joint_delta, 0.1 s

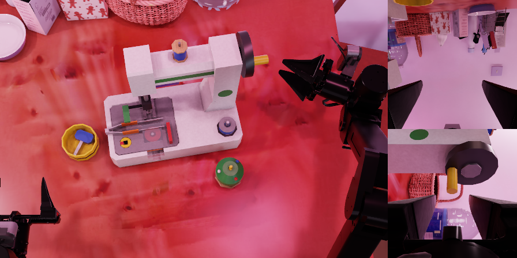R joints -16 116 66 50 -78 89, 471 -255 211, 45 89 0, 0 0 100, 45. L joints 0 2 0 0 1 3, 243 304 170, 100 -1 -4, 1 100 6, 88. Camera -13 -43 1106, 36 -1 -93, -3 -100 0

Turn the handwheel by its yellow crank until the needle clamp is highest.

R526509508499524501499
